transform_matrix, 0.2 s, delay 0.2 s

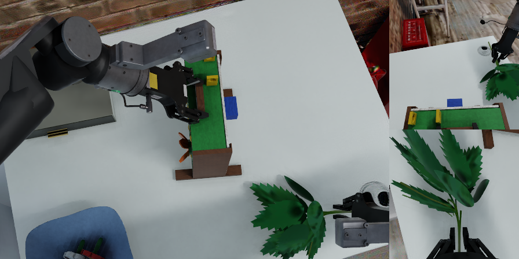R 195 -290 38, 38 39 -84, 92 -29 28, 12. L 432 -71 221, -13 -63 -76, -98 19 0, 52. Camera 157 14 980, 28 -8 -96, -28 -96 0
right matrix: 0.132 0.918 0.375 0.195 0.875 -0.285 0.390 -0.290 0.465 0.277 -0.841 0.038; gripper: 0.012
left matrix: -0.148 -0.981 -0.126 0.432 -0.750 0.195 -0.632 -0.071 0.644 0.001 -0.765 0.221; gripper: 0.052

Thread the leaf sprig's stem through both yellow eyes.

right matrix: 0.129 0.916 0.379 0.196 0.878 -0.283 0.386 -0.291 0.461 0.283 -0.841 0.040; gripper: 0.000
left matrix: -0.149 -0.981 -0.125 0.432 -0.750 0.194 -0.633 -0.071 0.645 0.000 -0.764 0.221; gripper: 0.035
